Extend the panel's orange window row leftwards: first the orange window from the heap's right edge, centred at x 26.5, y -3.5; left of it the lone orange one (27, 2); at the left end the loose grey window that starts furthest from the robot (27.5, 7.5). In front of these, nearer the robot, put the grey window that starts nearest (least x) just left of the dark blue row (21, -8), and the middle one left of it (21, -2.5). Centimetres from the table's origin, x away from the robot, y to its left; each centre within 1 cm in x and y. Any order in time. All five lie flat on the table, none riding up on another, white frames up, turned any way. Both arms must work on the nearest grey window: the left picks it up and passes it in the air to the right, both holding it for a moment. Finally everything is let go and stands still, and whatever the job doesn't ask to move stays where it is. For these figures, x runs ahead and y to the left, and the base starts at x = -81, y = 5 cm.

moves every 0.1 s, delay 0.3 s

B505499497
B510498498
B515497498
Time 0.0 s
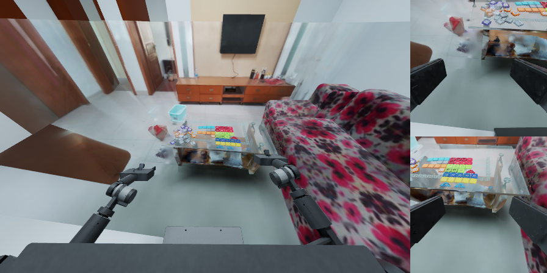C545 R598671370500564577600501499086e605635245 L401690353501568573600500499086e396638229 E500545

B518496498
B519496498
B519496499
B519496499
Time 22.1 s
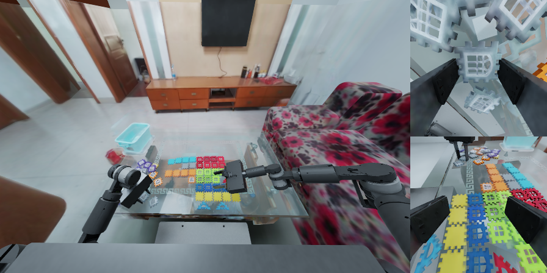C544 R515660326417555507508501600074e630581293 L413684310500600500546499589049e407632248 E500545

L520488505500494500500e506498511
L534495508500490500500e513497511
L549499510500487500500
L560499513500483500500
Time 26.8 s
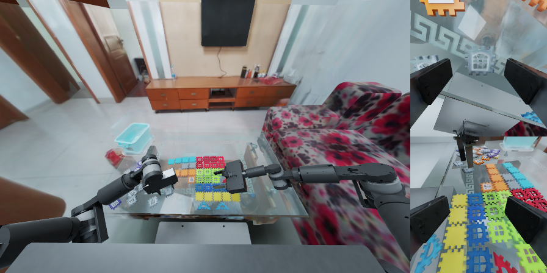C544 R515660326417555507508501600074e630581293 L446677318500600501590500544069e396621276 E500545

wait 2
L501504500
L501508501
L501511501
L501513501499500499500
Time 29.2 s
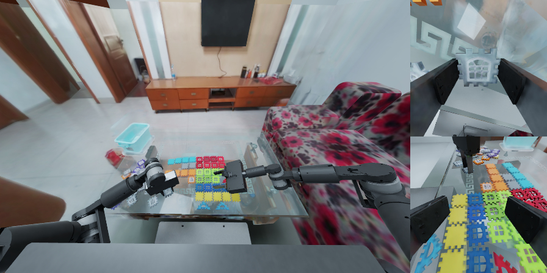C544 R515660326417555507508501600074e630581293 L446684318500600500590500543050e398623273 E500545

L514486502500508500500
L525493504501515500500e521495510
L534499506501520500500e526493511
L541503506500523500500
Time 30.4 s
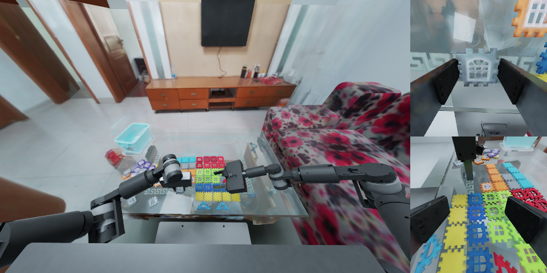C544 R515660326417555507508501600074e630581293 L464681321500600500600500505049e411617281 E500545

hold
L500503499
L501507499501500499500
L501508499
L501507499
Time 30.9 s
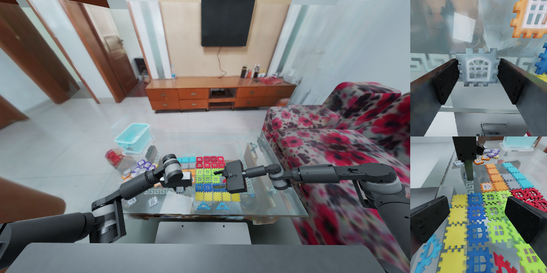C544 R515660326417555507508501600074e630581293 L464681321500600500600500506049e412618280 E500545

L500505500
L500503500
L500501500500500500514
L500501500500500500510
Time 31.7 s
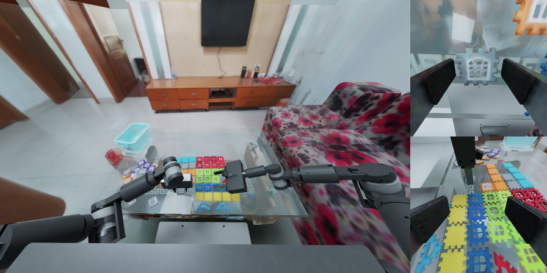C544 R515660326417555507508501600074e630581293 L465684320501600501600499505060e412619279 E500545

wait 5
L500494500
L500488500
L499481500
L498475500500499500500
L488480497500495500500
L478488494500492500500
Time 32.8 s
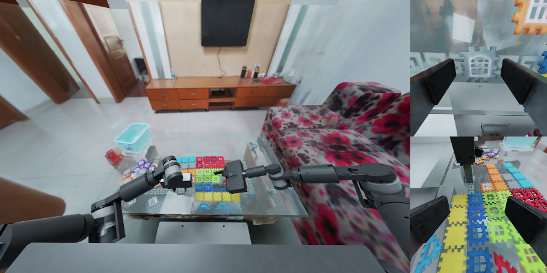C544 R515660326417555507508501600074e630581293 L465681320501600501600499505060e412619279 E500545

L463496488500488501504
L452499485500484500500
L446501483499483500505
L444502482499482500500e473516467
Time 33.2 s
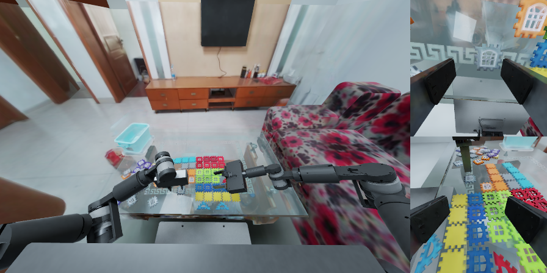C544 R515660326417555507508501600074e630581293 L458673318501600501599499514061e408620278 E500545

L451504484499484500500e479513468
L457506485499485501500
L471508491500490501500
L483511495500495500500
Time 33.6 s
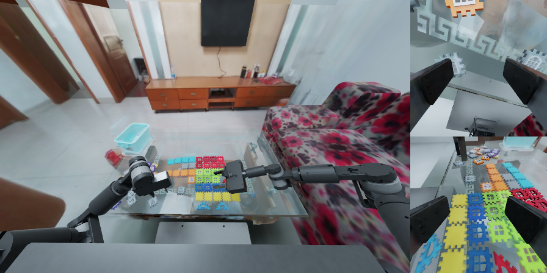C544 R515660326417555507508501600074e630581293 L436673312501600500592499538066e396626267 E500545

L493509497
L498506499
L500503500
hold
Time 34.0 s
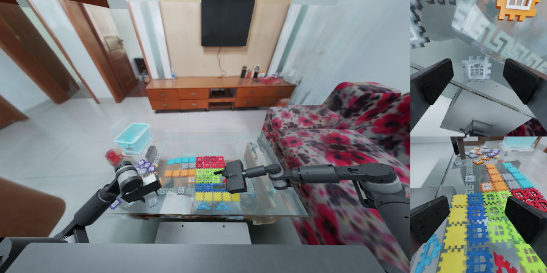C544 R515660326417555507508501600074e630581293 L425677308501600500587499550066e389628259 E500545

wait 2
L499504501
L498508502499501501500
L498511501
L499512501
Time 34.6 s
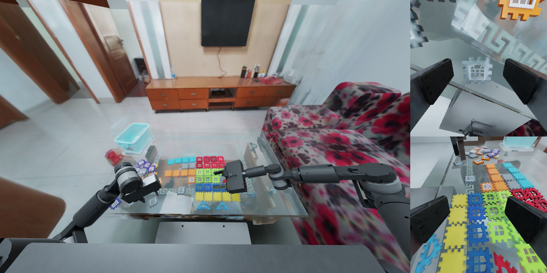C544 R515660326417555507508501600074e630581293 L425678308501600500586499550066e389628258 E500545

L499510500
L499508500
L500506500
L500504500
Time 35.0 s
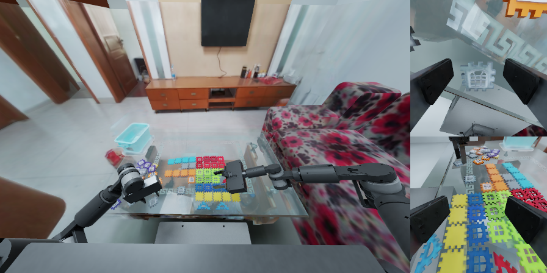C544 R515660326417555507508501600074e630581293 L425682309500600500587500549066e388628258 E500545

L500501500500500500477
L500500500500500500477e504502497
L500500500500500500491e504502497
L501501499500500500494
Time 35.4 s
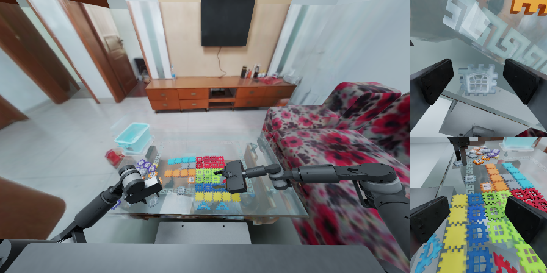C544 R515660326417555507508501600074e630581293 L425684309500600499587500549059e388629257 E500545

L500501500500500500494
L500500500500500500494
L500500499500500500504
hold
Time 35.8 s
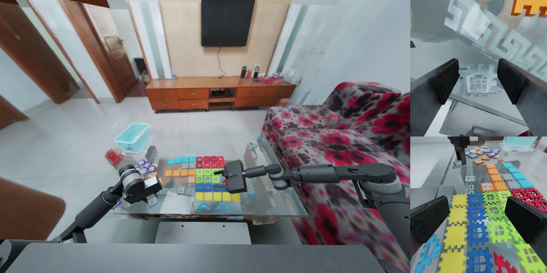C544 R515660326417555507508501600074e630581293 L424684309500600500587500549049e389629257 E500545

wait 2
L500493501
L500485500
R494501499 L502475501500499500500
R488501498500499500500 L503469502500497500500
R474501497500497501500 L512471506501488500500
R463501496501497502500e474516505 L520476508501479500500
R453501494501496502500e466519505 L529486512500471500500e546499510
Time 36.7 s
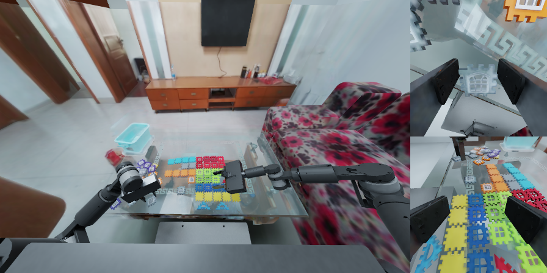C544 R513660325417555506508501600074e628582294 L424677308499600499586501551049e392628259 E500545

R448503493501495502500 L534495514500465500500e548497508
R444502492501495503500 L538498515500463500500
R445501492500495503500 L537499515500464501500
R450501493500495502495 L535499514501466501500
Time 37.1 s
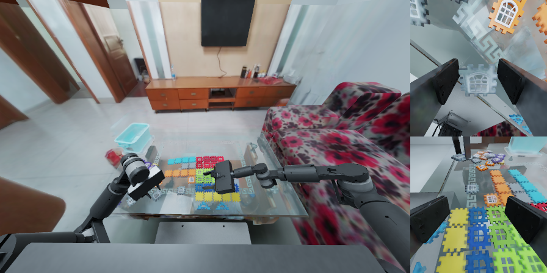C544 R497661324415553503504500600074e616587296 L434669313499600499562501578049e406627264 E500545

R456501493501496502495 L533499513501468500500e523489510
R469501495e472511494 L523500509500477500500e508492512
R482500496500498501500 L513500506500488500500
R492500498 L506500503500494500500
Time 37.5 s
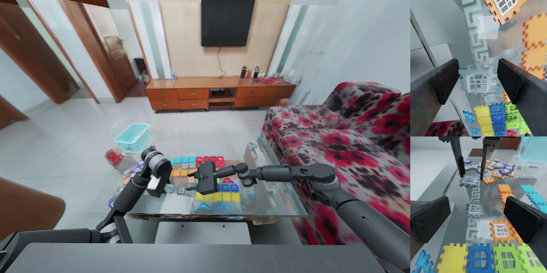C544 R475661322413550498497499600071e598591298 L449669319498600499512501599049e422624266 E500545

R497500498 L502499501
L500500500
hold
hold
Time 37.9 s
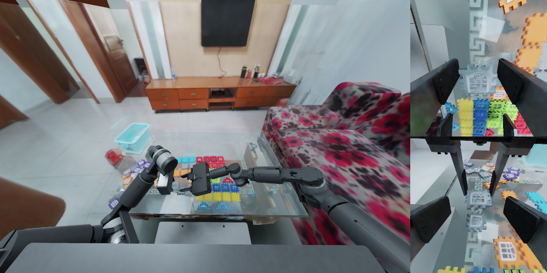C544 R468661321413549496495498600070e590594297 L454669321498600499495501600049e425622269 E500545

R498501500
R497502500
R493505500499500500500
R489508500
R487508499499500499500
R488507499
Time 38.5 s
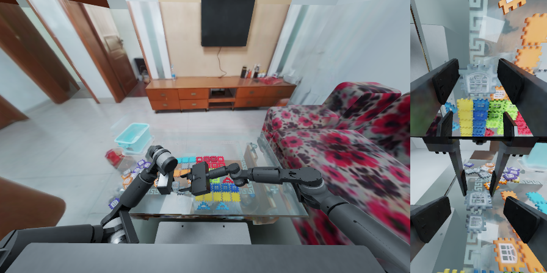C544 R467662321413549496495498600070e589594296 L454669321498600499495501600049e425622269 E500545

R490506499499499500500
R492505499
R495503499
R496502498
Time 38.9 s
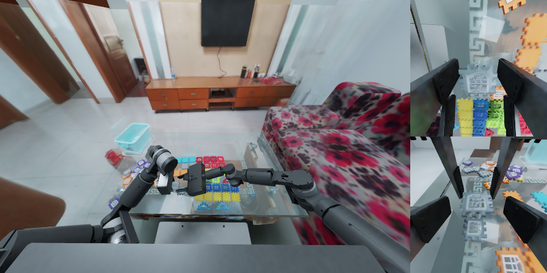C544 R463665322413549496495500600070e582596294 L454669321498600499495501600049e425622269 E500545

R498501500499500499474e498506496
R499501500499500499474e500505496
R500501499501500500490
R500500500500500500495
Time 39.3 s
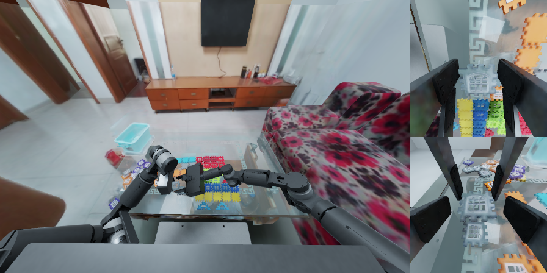C544 R461666321413550495494501600062e579597293 L454669321498600499495501600049e425622269 E500545

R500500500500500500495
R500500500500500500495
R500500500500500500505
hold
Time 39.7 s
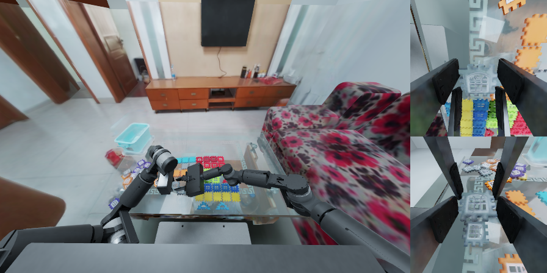C544 R461667321414550495495501600049e578598292 L454669321498600499495501600049e425622269 E500545

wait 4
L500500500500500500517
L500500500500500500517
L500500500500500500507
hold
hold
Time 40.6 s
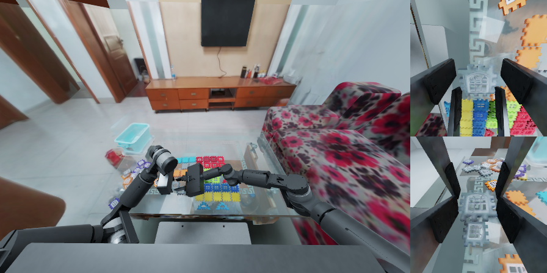C544 R460667321414550495495501600049e578598292 L453669321498600499494501600062e425622269 E500545

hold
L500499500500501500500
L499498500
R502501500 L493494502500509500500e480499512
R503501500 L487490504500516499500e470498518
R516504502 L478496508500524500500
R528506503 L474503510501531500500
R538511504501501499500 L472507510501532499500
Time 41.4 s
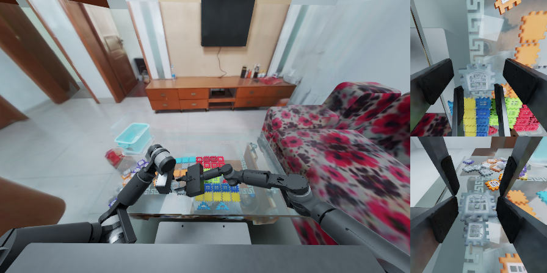C544 R461667321414550494494501600049e580598292 L452667321499600499503501600066e421621272 E500545

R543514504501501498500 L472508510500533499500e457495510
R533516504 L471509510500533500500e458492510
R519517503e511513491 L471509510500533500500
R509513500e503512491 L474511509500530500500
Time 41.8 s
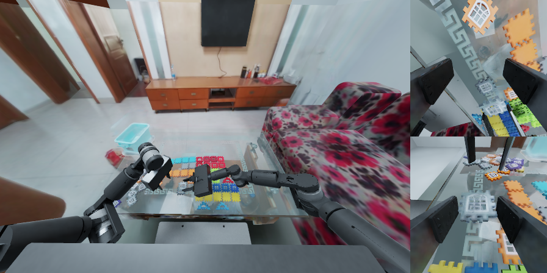C544 R473670322414551495495500600049e589599293 L442668325500600500547500588066e406620277 E500545

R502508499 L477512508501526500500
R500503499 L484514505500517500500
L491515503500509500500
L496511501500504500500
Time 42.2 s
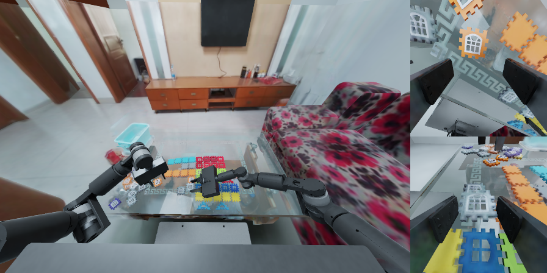C544 R481676323415552496495500600049e595603291 L431672329500600501583499556066e391617279 E500545

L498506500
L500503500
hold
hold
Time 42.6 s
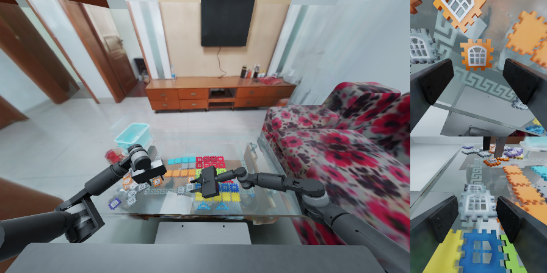C544 R481676323414552496495500600049e594603291 L427677331501600501589499545066e386616279 E500545

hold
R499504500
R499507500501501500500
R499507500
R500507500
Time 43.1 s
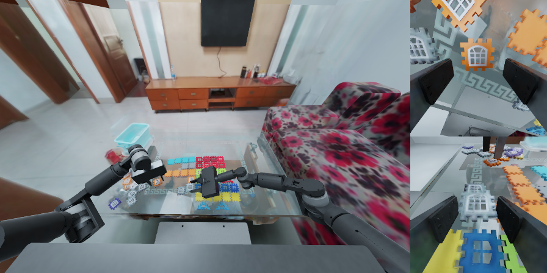C544 R481676323414552496495500600049e594603290 L427677331501600501589499545066e386616279 E500545

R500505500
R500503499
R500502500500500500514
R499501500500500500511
